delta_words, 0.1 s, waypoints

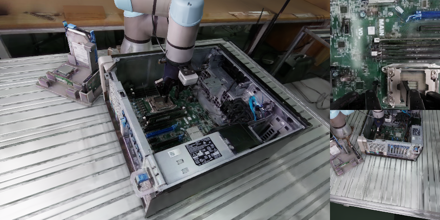R 94 448 464, 6 100 3, -91 7 -42, 39. Camera 494, 12 74 66, 99 -16 0

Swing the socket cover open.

R right 4 down 3 away 2 tipaway 0 open 1
